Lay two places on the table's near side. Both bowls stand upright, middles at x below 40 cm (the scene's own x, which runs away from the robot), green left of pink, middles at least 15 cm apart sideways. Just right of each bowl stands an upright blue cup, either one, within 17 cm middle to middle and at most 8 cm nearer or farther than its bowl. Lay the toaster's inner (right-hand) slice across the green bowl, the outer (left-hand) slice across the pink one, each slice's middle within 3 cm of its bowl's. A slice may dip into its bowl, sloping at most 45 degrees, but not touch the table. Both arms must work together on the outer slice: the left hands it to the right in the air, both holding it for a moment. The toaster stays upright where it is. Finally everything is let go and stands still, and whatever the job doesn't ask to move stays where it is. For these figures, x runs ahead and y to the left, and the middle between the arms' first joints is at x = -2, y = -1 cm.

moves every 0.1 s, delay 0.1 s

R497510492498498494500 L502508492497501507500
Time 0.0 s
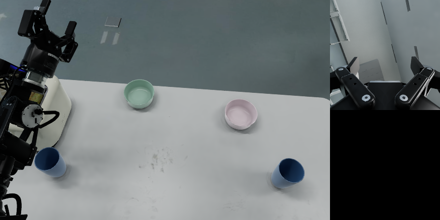C559 R623614374494469595523407471088e609642253 L441609394528468591465409479088e417632272

R494520484495496488500 L504516484494503514500
R493527479493495485500 L503520480493504517500
R492528477493494483500 L502520479493503518500
R492529477492494482500 L503520479493503518500
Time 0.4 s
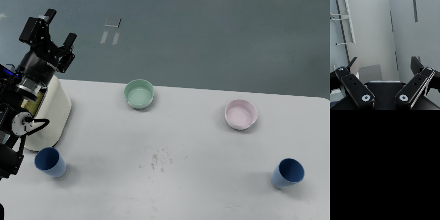C559 R620621368484477596509403478088e613642247 L443614388536481591482403487088e411630267

R493528478492494482500 L503520480493504517500
R492527478492494483500 L503520480493503517500
R493527479493494483500 L503519480493503518500
R492526479493493482500 L504519480493504518500
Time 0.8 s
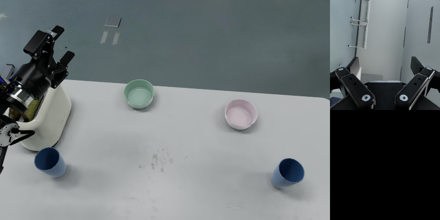C559 R617632359471493596486402489088e619640238 L444622380543500590506400497088e404624260

R493525479492494483500 L503519480493504518500
R494524480492494483500 L502520480493504517500
R493526480492493482500 L501520479493503517500
R493524480493494482500 L499522478492503518500
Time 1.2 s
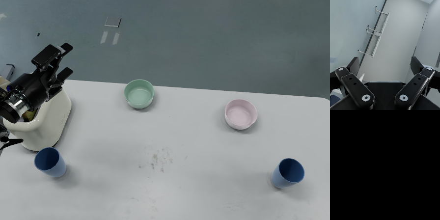C559 R614642351463512592462408497088e623635231 L446630372545519587531405505088e399617255

R493524480493494483500 L499522477493504518500
R493525480493494483500 L497522477493504517500
R493524480492493483500 L497524476493503517500
R493524480492493483500 L494526475493503518500
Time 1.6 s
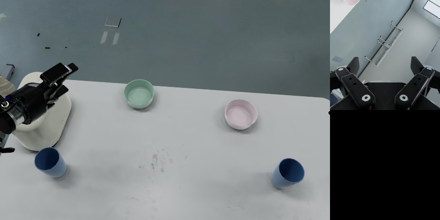C559 R611651343460531587440420501088e627630226 L445639363542539582554417512088e396611251

R494524480493494482500 L493527474492504517500
R494524480493494483500 L491527474493504516500
R494522481493494484500 L490526474494503516500
R496515487495496489500 L492520481495502511500
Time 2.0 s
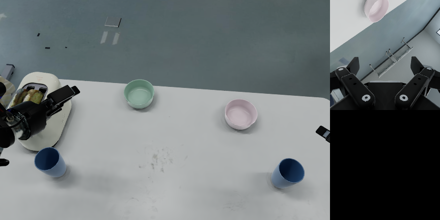C559 R608661336463549579422437502088e629625223 L442650353534556576573434516088e394606247

R496514487496496490500 L491519482495502510500
R496518485495496488500 L488523479495502512500
R496516486495496489500 L490522480495502511500
R496515487495496490500 L488522479495502510500
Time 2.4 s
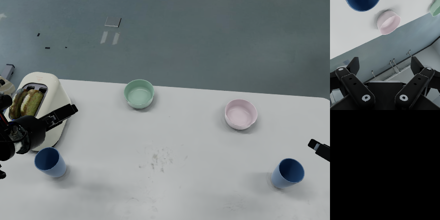C559 R606667330467559573413450501088e630622221 L438658345527566571583447517088e393602244

R496517486495496488500 L486524477495502511500
R495518485495496488500 L485525477494502512500
R494517485495496489500e502491500 L485525477494502511500
R495517485495496489500e502491501 L484525477495503511500
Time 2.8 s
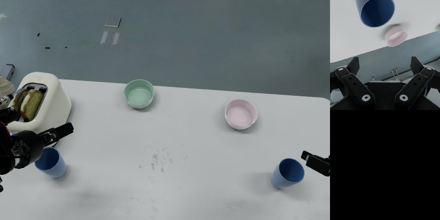C559 R605673325474569567406465500088e630619221 L432667337517574565591463518088e393599242

R495516485495495489500 L482527476495502511500
R497509492497497493500 L490517485497501507500
R496510491497497493500 L490517484496501507500
R496514488497496490500 L486521480496502509500
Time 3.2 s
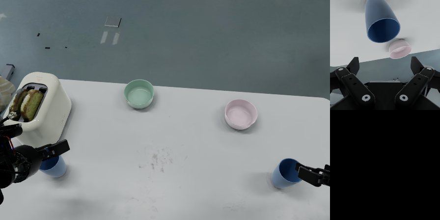C559 R603679320480576562403478497088e631618221 L426676330509579561596476517088e393598240

R493517485496496490500 L484525477495502510500
R495511490497497494500 L489517483496501507500
R495509492498497495500 L492513487497501505500
R497509493498498494500 L492513488497501505500
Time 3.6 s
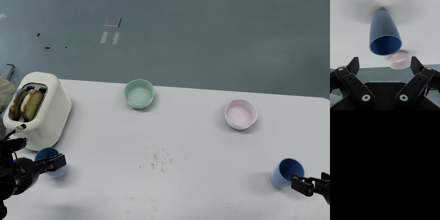C559 R602684316487581557401489493088e631618222 L421683323501582557598488515088e393598239

R495509492497498495500e501497505 L492513487497501505500
R496507494498498496500e501495505 L495511490498501504500
R499505496499499497500 L496509491498501503500
R499504497499499497500 L497508493498501503500
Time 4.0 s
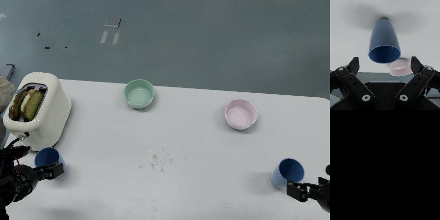C559 R600688313491583554401495491088e631618223 L418687319496583555599495514088e393598239

R499503497 L497507494
R498503497499499498500 L499507494499500502500
R499504496499499497500 L498506494499500502500
R497504497 L499506494498501502500e501498503
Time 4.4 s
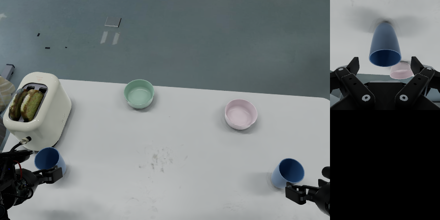C559 R600689311494584553401499490088e631618223 L416689317493584554599499514088e393599239

R498503498 L499505496
R499502499e501495503
Re501494503
hold
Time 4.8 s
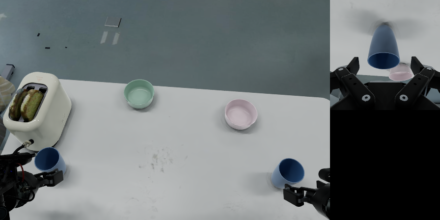C559 R600690311494585553401500489088e631618224 L416691316493585553599501513088e393599240

hold
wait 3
R500509503 L499509503
R500518506500499499500 L498518507
R499524509 L500525509
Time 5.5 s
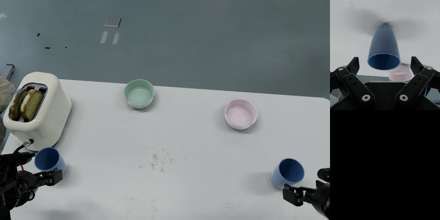C559 R600692312494585553401500489088e631619225 L415693317492584553599502513088e393600241

R498525511 L501527511500499499500
R499516507 L502517506
R499509511 L502510510
R499507516 L499508515
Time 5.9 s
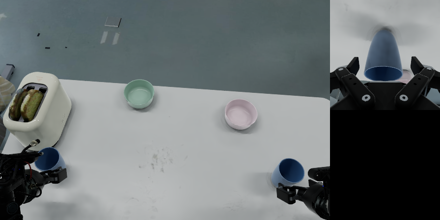C559 R599700315494585553401501488088e628626228 L415700321491584553599501514088e394608244

R498507516 L500508517
R499505509 L502504510
R500502508 L502501508
R500501509 L501501509
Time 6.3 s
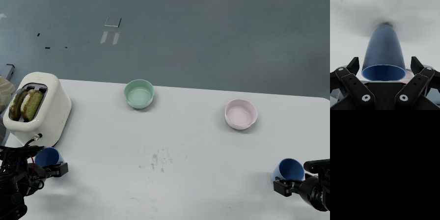C559 R599702320494585553401500488088e627629232 L414703326491584553599501514088e395612246

R499500510e499498511 L501500510
R499500508e499497511 L502500509
R501499508 L502499509e502499507
R502500508 L502499509e502498508
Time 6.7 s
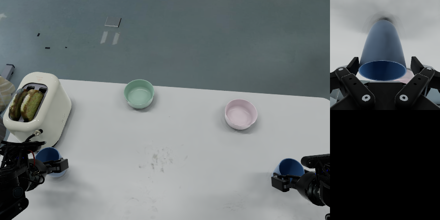C559 R598702323494585553401500488088e626629235 L413703329491584553599501514088e395613248

R500501508 L501499509
R500500505499500500474 L502500505500500499474
R500500502500500500474 L503501501500500499474
R500500500500500500483 L503501500500501499482
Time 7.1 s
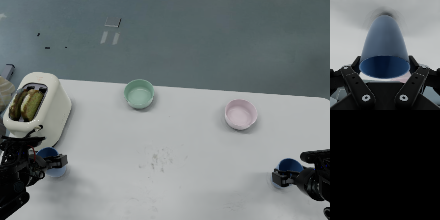C559 R598702325494585553401500488078e625629237 L413703332491584553599501514078e396613250

R500501500500500500485 L502501499500501499485
R500500500500500500485 L501502499499500500485
R500500500500500500485 L500502499499500500485
L501501499
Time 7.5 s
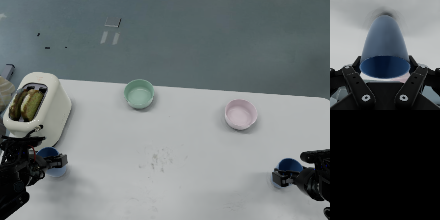C559 R598702325494585553401500488077e625629237 L413702332492584553599501514077e396612250

L501501499
L501501499
L501501499
L501501499
L501501499
L501501499
L501501499
L501501499
L501501499
L501501499
L501501499
L501501499
R499490502 L504486502
R498481504 L507470505
R497475512 L514466519504501500490
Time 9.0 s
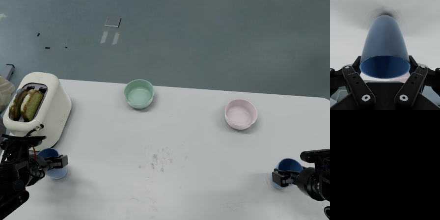C559 R598700325494585552401500488077e625629237 L415700331493586551599500514077e396612250

R496477515 L519474527507502501490
R494478516e500489515 L525482527506503500490
R492484520502500500490e498490519 L527487528506504500490
R493490524 L526490530507503500490
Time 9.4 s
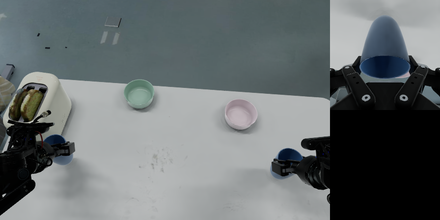C559 R595692331494585553401500488077e625627242 L422692339494582557599500511077e397612254

R489493525 L527493530507503499490
R492495515 L517494520504502499490e508501515
R493496516502500500490e496493514 L516494520504502500490e508499516
R492497520e494492518 L520493526506503501490
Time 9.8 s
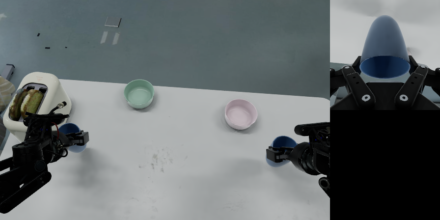C559 R592690339494584554401500488077e622627249 L431690348497579562600499507077e401616260

R490495524502499500490 L527492530507503500490
R493496516 L517495519504502500490
R494498515 L517495519504502500490
R491497520 L520494525505502500490
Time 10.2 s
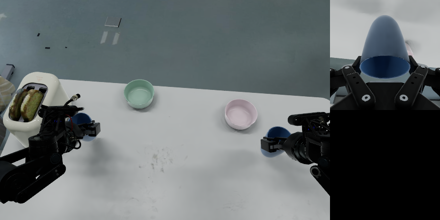C559 R589689345493583556401500487077e620625255 L438689356499575566600499503077e405618265

R487495525502500500490e487492522 L528493529506503499490e518503521
R492497516e494489514 L517494519505502500490e511498514
R495497515 L517494519505502500490
R493496520 L521494525506503500490
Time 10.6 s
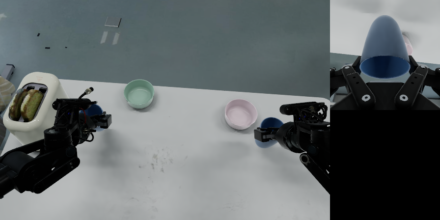C559 R585688354493582557401501488077e615623262 L447688365501571571600499500077e411620272

R488495525502499500490 L528493529506504500490
R492497516 L517494518504502500490
R493497515 L517494518504502500490
R492496520 L521494524505502500490
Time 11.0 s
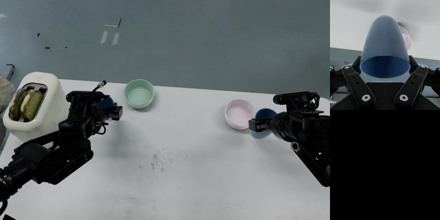C559 R582687361493581558401501487077e610623268 L455687373504567575600499496077e417622277

R488495525502500501490e481491519 L528493529507503500490
R493497515e489491512 L517494519505502500490
R495496515 L517495518504502500490
R492496521 L520493524505502500490
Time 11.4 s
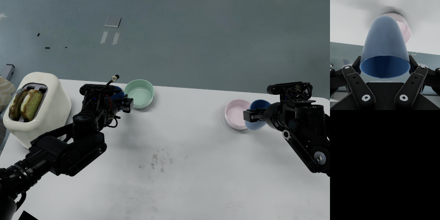C559 R579686368492581559401500487077e604620274 L463686381506562578600499493077e425624282

R489495523502500500490 L526493526506503499490
R493497515 L517494518504502500490
R495498512 L513495514503501500490
R495497513 L513494515504501500490
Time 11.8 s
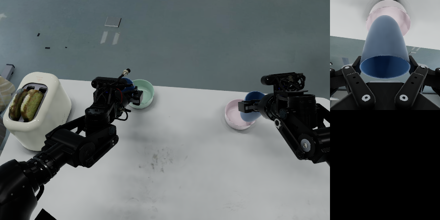C559 R575685375492580560401500487077e597619279 L471685389509558581599499489077e434626285

R494497512 L513495514504502500490
R496497510 L511495512503501500490
R498498508501500499490 L507495510
R498498507 L508495509502501500490
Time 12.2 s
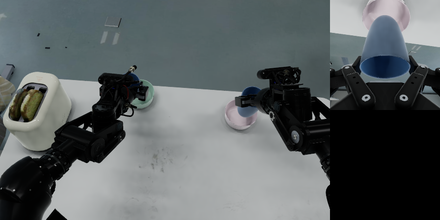C559 R573684380492580560401500487077e590618282 L475684393510555583599499488077e440626287

R498498506 L506496508
R498498506 L505496507502501501490
R498498506 L506495507
R498498505501500500490 L506495507503501500490
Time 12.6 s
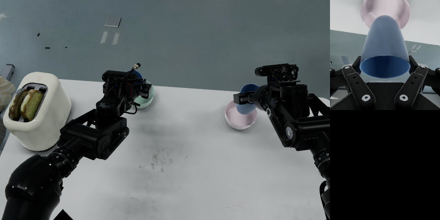C559 R573684382492579560401501487077e586617283 L477684396511554583599500487077e444626288

R499498504 L504496505
R501499502 L501497502
L500497501
L500497502
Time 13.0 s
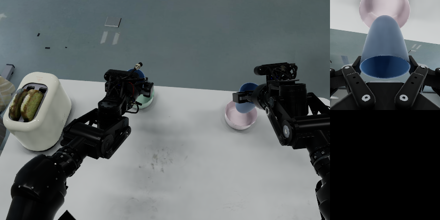C559 R572684383492579561401500487077e584617284 L479683397512553584599500486077e446627288

L498498502
L499497502
L501498501
L501498501
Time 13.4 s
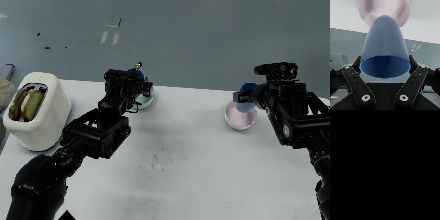C559 R572683383492579561401501487077e584617284 L478683397512552584599500486077e446627288

hold
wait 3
R500510498 L499511498
R501521495 L499523497501499500490
R501530492 L498532492
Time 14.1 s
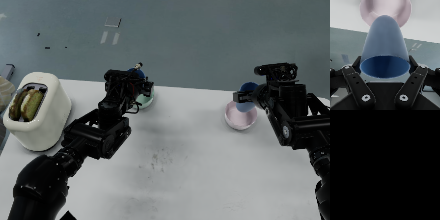C559 R572685383492578562401501487077e584618283 L479684397512551585599500486077e447628288

R501530492499499501490 L498532490501500500490
R501521484497499500490 L496521482496500501490
R504513476495500499490 L495512473491499501490
R503506473494500500490 L495502472490501501490
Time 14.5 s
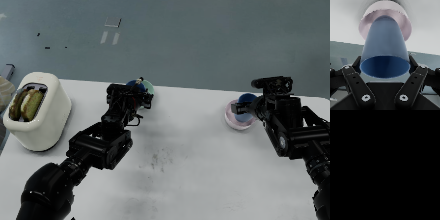C559 R573694378492580559401501486077e586622281 L478694392511554584599501487077e447632286

R502504472494499500490 L494502471489503502490
R497503469497496500490 L496501469488506503490
R494503466498494501490 L497501467487509503490
R489503464499491501490 L498500471488511503490
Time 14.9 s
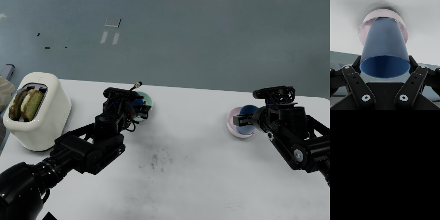C559 R572696367491583555402501482077e599623276 L477695379514568572598501480077e434627285

R486501465501489501490 L498501475489511503490
R488501472502491501490 L498500481492508502490
R492502471501493500490 L498500476493508502490
R491502467500492500490 L498501468492511503490
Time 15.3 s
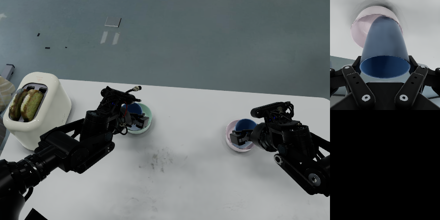C559 R567696354483582554405500469077e609624269 L477696369521578560594501466077e428622284

R492502471499493500490 L498502472494509502490
R494502472499494499490 L497500473497507501490
R494502468499494499490 L497501466498507501490
R494503469498495499490 L496503466498506501490
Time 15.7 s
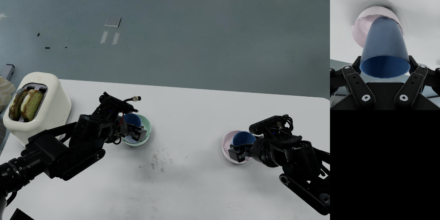C559 R563696343478582552408501460077e615623263 L478696357526582552589501454077e421619281

R495502469498495499490 L495503467498506501490
R494501466498494500490 L495503464498507501490
R495503469498495500490 L495503467498506501490
R496502472498496499490 L496503467498506501490
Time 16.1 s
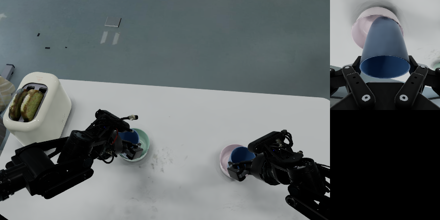C559 R561696330475584548412500453077e619622258 L477696344530583547584501446077e413616276

R495501471499496499490 L496502464499506501490
R495502473498496500490 L496503467498505501490
R498495482 L496503467498504501490
R500486490 L496502466499504501490
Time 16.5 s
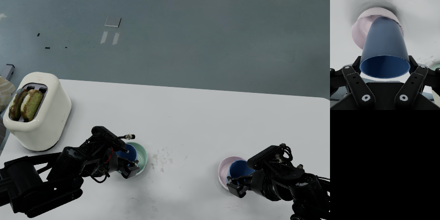C559 R559696320473585546414500449077e622621254 L476696331533584544580501439077e408614271

R509472504501501500490 L499487482
R518461516501502500490 L501470502
R529473516501505500490 L514468514501502500490
R536490509501507500490 L525478511501504500490
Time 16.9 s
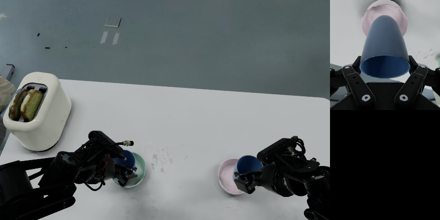C559 R563686322473585546413500450077e625615252 L477690326533585541577500437077e406611269

R539499503500508499490e510484485 L532484507500505500490
R524500502500505499490e505488493 L520490505
R523500502499504500490 L522496503501503500490
R529500502499505500490 L529500500500504500490
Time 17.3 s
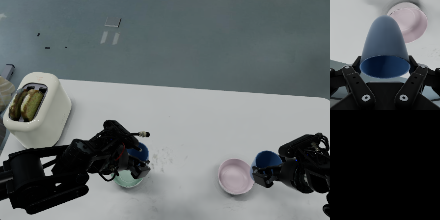C559 R575684324477585548410500457077e628610247 L487684329535585540574501433077e411610275

R538500504500508499490 L539500498500507499490
R524501501500505500490 L526500500500505500490
R521509501500504500490 L523507501500504500490
R523518502500505500490 L527514501500504500490
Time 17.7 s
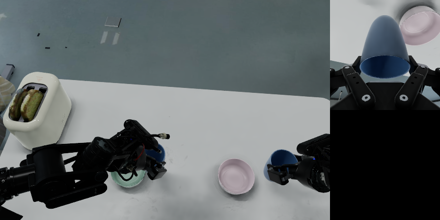C559 R586685325481584550407500464077e629607244 L498685329538584538569501428077e418613280

R527523500499506499490 L531518498499505500490
R515514499499503500490 L518512497499503500490e516503509
R504514498 L506515498e508502504
R500517499 L500518500
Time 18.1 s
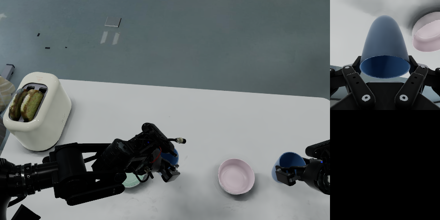C559 R594691326484584551405500469077e630609243 L507690328540584536566501425077e425616284

R499519497 L499521499
R499515498 L499518498
R499512499 L499515498
R500508498 L500510498
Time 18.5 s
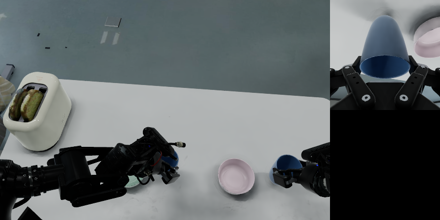C559 R594697326484585551405500469077e629612244 L508696329540584536566501425077e427619285

R499507498 L499508498
R500508499 L499508498
R499509499 L499510498
R500508499 L499510498
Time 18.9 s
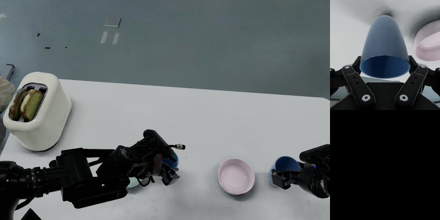C559 R594699326484585551405500469077e628613244 L508699329540584536566501425077e427620284

R499508498 L499510498
R500506498 L499507498
R500503498500500500514 L499504498499500500514
R500502499500500500512 L500502499499500500511
